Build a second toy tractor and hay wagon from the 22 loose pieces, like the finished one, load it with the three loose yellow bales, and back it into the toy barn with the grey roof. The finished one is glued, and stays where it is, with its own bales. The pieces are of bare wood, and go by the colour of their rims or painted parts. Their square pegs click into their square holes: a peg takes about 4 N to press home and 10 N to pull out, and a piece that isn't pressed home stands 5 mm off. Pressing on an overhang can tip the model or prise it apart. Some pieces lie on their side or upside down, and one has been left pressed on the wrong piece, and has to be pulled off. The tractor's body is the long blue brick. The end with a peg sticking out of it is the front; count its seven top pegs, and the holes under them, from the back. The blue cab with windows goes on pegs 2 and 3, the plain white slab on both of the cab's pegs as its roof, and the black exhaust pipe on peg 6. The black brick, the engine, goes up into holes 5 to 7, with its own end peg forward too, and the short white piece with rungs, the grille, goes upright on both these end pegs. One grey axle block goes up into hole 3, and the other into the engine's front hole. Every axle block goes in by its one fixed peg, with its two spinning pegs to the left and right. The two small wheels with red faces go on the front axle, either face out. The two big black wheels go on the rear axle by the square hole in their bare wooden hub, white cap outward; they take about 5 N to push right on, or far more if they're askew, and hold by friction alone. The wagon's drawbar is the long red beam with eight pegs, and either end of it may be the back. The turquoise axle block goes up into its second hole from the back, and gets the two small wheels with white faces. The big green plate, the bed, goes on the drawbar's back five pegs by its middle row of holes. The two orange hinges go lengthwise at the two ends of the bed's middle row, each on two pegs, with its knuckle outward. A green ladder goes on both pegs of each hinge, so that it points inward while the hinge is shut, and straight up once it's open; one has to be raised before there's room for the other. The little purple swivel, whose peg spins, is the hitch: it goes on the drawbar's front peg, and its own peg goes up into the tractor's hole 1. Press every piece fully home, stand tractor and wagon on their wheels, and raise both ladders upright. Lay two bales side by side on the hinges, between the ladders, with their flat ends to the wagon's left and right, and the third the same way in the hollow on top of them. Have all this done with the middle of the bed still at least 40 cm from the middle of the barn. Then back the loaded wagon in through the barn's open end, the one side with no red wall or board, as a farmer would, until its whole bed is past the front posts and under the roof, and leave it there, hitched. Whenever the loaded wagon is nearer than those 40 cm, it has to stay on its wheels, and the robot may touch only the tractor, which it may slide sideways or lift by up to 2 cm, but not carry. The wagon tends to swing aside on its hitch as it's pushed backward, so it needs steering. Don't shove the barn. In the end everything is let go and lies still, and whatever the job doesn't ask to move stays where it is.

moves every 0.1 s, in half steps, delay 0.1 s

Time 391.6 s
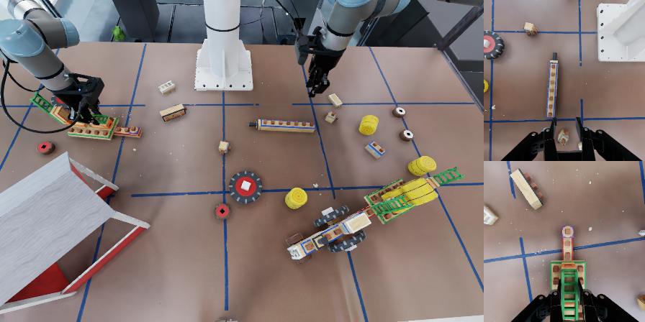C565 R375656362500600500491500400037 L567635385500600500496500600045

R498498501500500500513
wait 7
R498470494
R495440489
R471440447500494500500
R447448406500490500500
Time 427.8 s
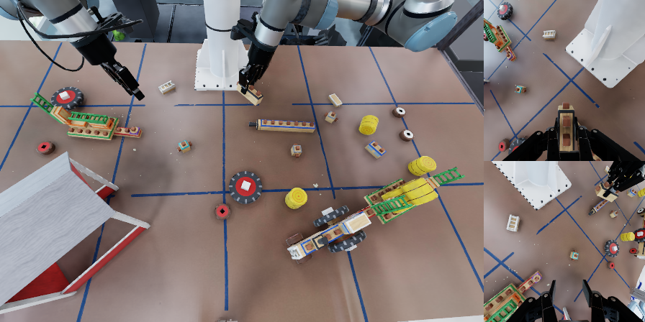C565 R425621359527595486569471434057 L512638385477597487559524577032

R406592501534550549500 L690632556532388472490
R432566501523534533500 L678628552527404476490
R455544500514522522500 L666626548525416479490
R476524499508512512500 L629618538518440484490
R487514499503506505500 L599612529512458490490
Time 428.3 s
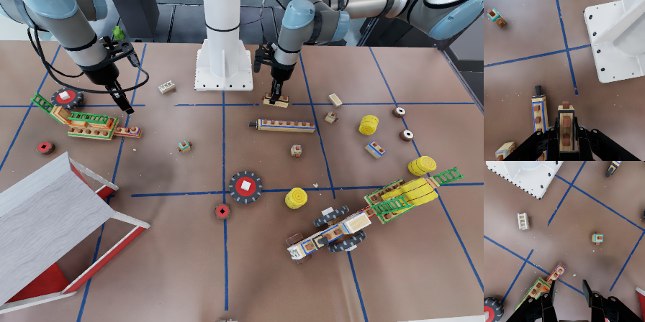C565 R412633359502600499555498417057 L539657393496600496511505599032

R494506499 L564582518507474493490
R497504499 L538556511505486497490
L520532506502492499490
L509516503
L504508502
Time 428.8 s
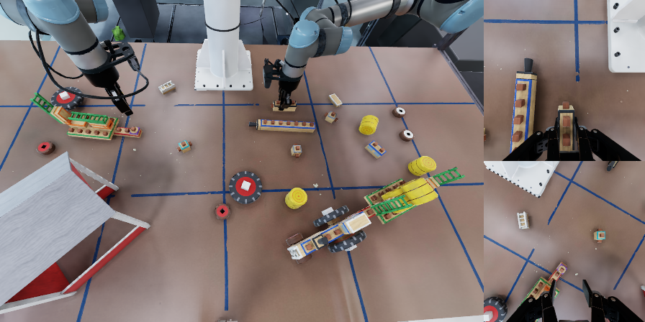C565 R411635359500600500553499415057 L549668396500600500497500600032

L503506501
hold
hold
hold
hold
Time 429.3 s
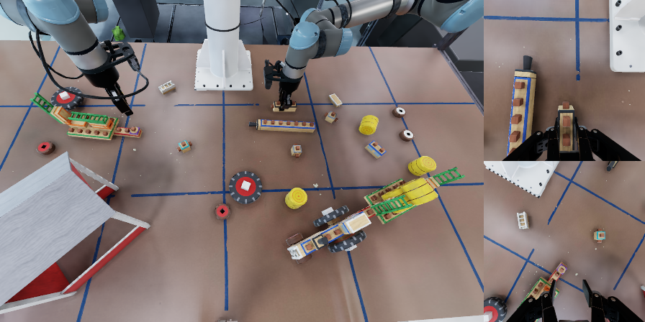C565 R411635359501600500553499415057 L550670396499600500496500600032

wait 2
L497502499
L497506499
L497512499
L497514499
L497512499
L497508499
L497506499500498500524
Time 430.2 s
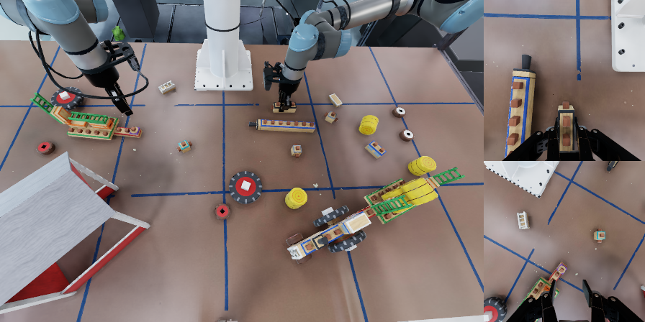C565 R411635359501600499554499416057 L550671396500600500496500600032

L498502501500498500524
L498502501500498500524
L498500501500500500524
L500500500500500500515
hold
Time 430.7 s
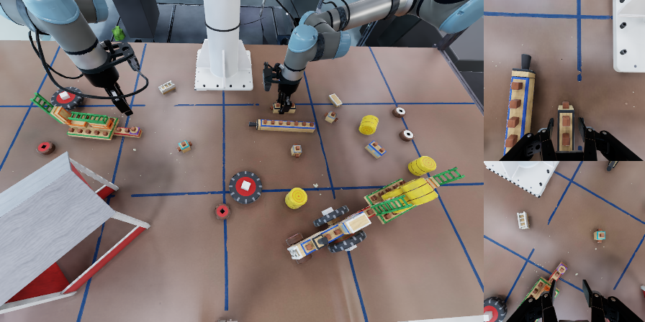C565 R411635359500600499554499416057 L549672396500600500495500600056

hold
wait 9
R469508503500506500530 L507462496
R438516504500514500530 L513426491
R389530509501532502530 L537378476
R353538511500546500530 L562340463
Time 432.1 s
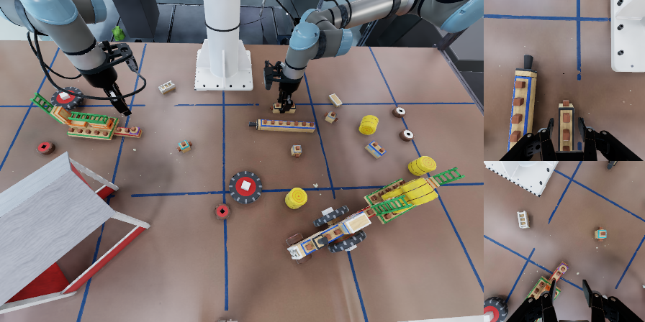C565 R408636359500600500552499414064 L550668395500600500495500600056

R322546515500562500515 L580328454
R303550515500574500500 L590324447500502500500
R294552516501578502500 L587346451
R291552518501580502500 L578366455
R302552518501570502500 L556406469
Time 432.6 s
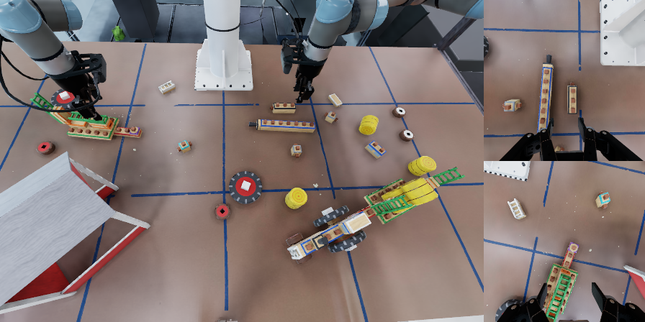C565 R383642361500600500523500403087 L561644388500600500495500600056

R314552517500562500500 L536440479
R357560513500544500500 L520466490
R395570510500530500500 L509484496
R433556507500518500500 L503492498
R460542504500510500500 L502496499
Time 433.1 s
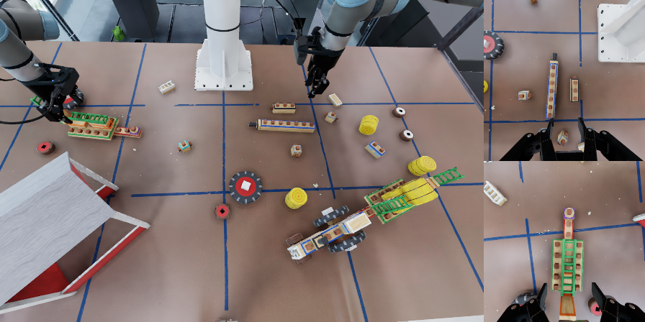C565 R359651363500600500494500400087 L567635385500600500496500600056

R478526502
R487514501
R492506503
R494504502
R496502500
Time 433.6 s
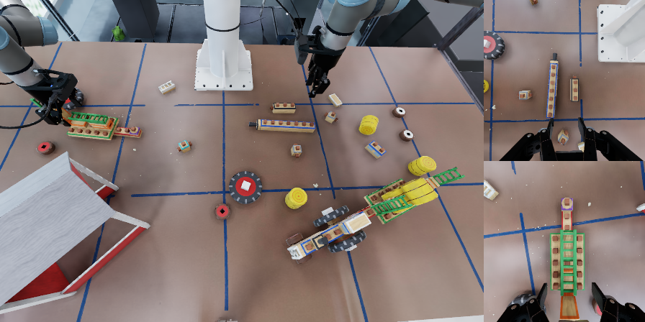C565 R356655364500600500491500400087 L567634385500600500496500600056

hold
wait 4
R500528500
R501558502
R501572502
R506580501
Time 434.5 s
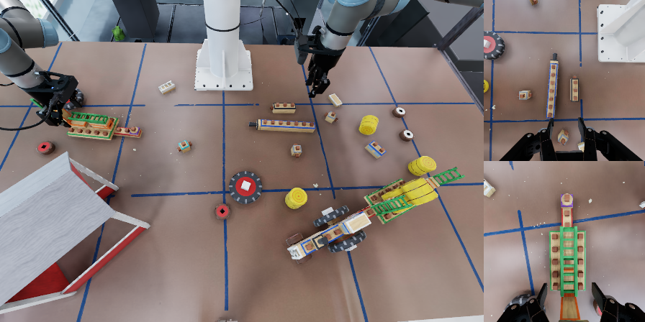C565 R355658364500600500491500400087 L567634385500600500496500600056

R504564500
R504550500
R504532500
R504518500
R504510500500500500484
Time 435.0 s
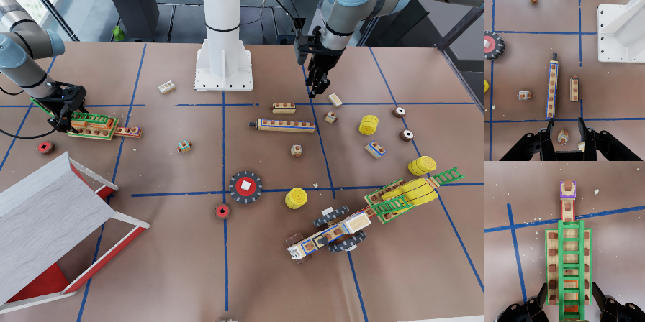C565 R355667364500600500491500400087 L567634385500600500496500600056

R504504500500500500484
R504502500500500500483
R504502500
R503502501500500500493
R503502501500500500493
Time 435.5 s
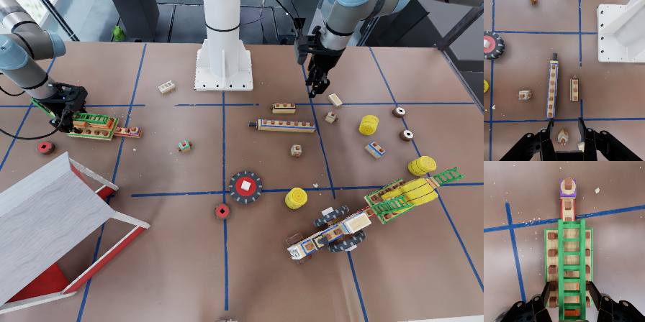C565 R355667364500600500490500400078 L567634385500600500496500600056

R503502501500500500493
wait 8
R511468498
R517436494
R565422475500514500490
R608416457500528500490
R649430440500546500490
R681440427500558500490
R698450420499570498490
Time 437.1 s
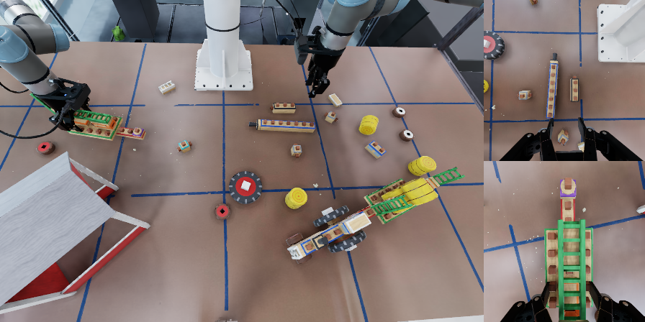C565 R366658360499600500481500402078 L567634385500600500496500600056

R706454418499578498490
R711454417499584498490
R712454416499586498490
R710456416500584500490
R710456416500582500490
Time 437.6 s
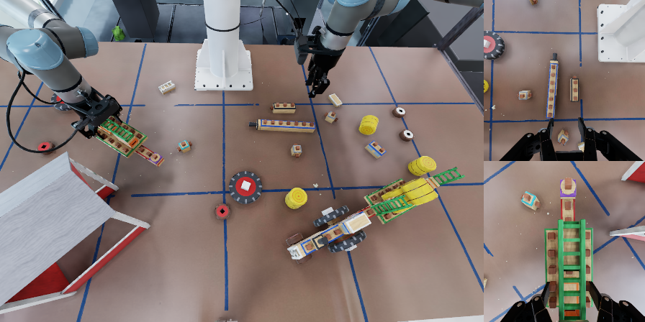C565 R396652347500600500444500417078 L567634385500600500496500600056

R697460421500570500490
R686464426500562500490
R651488439500544500490
R619512452500532500490
R580518470500518500490
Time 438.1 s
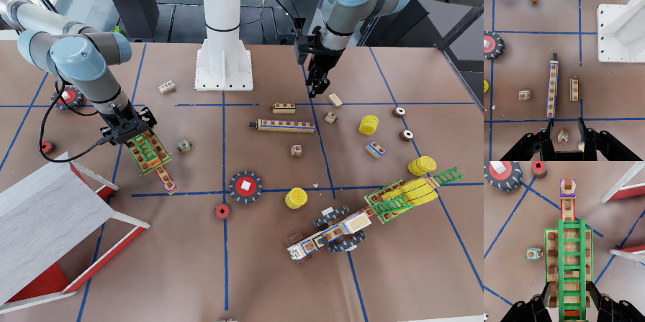C565 R423647337500600500420500440078 L567634385500600500496500600056

R547518481500510500490
R527510490
R514506496
R508502497
R504500500
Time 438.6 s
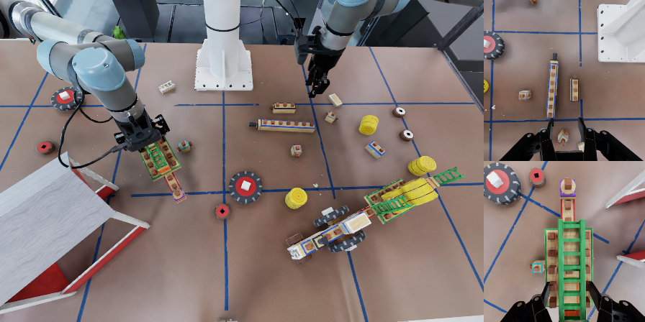C565 R432649333499600500415500447078 L567634385500600500496500600056

hold
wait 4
R522500516
R546500530
R570502546
R588504555
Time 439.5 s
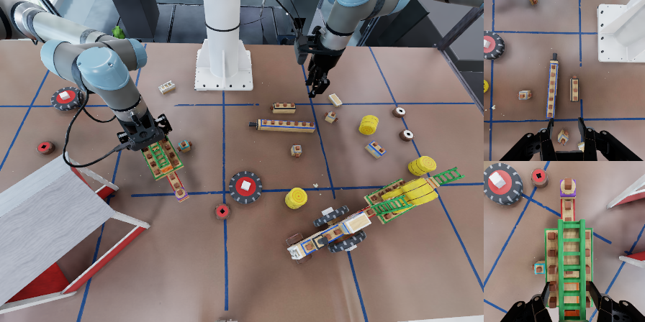C565 R435649334500600500415500447078 L567634385500600500496500600056

R595512560
R599520562
R580534551
R561548539
R538540526
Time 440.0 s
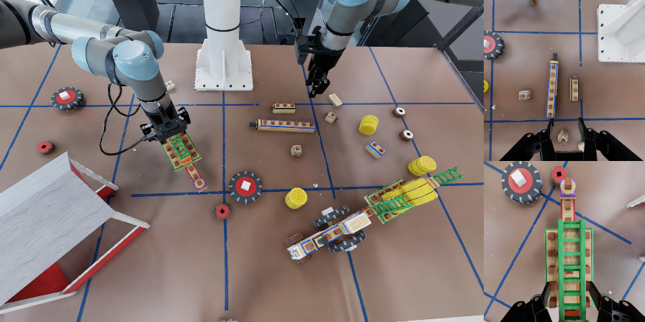C565 R448652343500600500415500447078 L567634385500600500496500600056

R521530515
R512518507
R505510504
R503506501
hold
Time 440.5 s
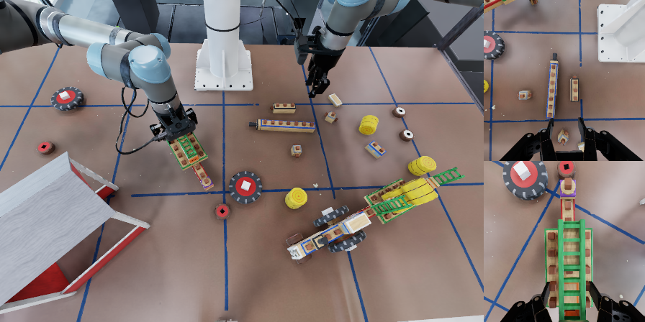C565 R452656345500600500415500447078 L567634385500600500496500600056

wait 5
R498500501500498500490
hold
R498502501
hold
R498504501
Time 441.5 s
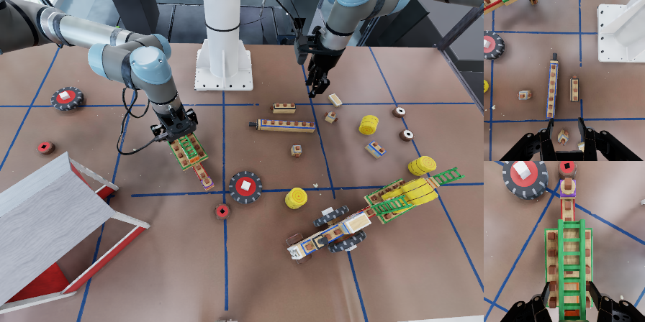C565 R452656345500600500415500447078 L567634385500600500496500600056

R498504501
R498506501
R498506501
R497508499
R497508499
R497508499
R498508501
R498508501
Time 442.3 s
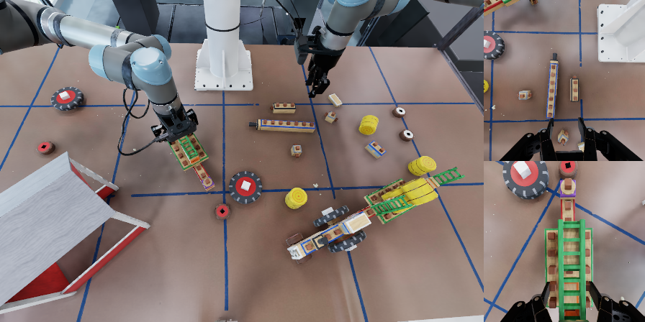C565 R452657345500600500416500446078 L567634385500600500496500600056

R500500500
R500500500
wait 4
R500494500
R500490500
R500490500
R500490500496500498490
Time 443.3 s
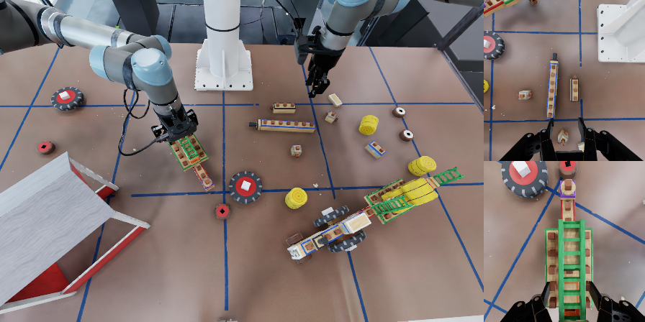C565 R452657345499600500416500446078 L567634385500600500496500600056

R499492498
R499496498
hold
hold
hold
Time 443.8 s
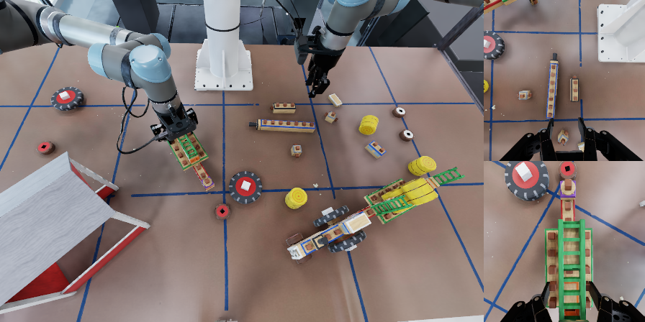C565 R452656345500600499416500446078 L567634385500600500496500600056

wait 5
R499500498
R499502498
hold
R499504498
R499504498
R499504498
R500504500
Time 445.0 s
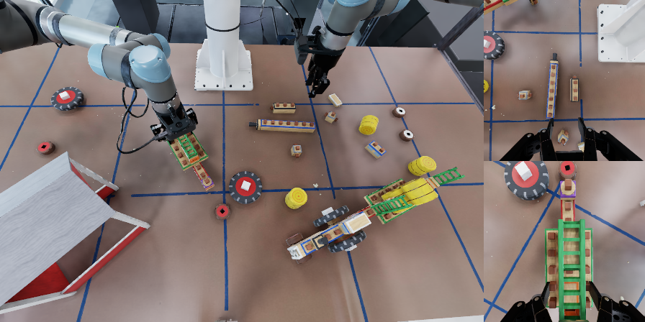C565 R452656345500600499416500446078 L567634385500600500496500600056

R500504500
R500504500
R500506500
R500506500
R500506500
R500506500
R501506502
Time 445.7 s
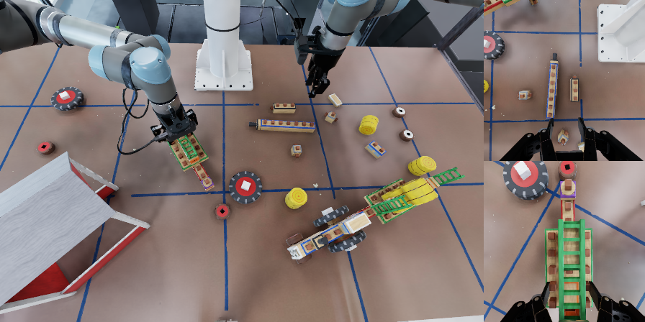C565 R452657345501600499416500446078 L567634385500600500496500600056

R501506502
R501508502
R501508502
R501506502
R501506502
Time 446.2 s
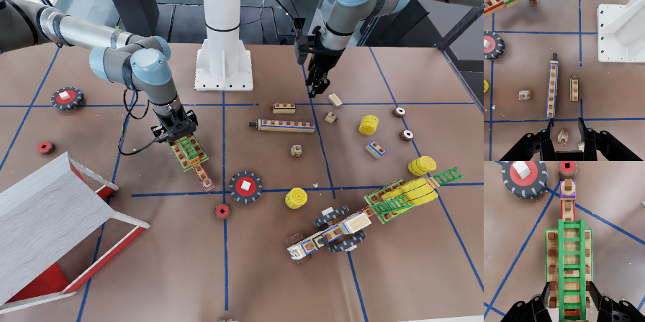C565 R452658345500600499416500446078 L567634385500600500496500600056

R498508501
R498508501
R498508501
R498508501
R498508501
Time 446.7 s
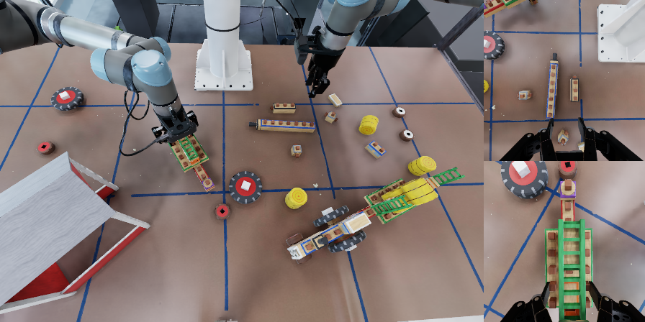C565 R452659345501600499416500446078 L567634385500600500496500600056

R498508501
R498508501
R498508501
R500500500
hold
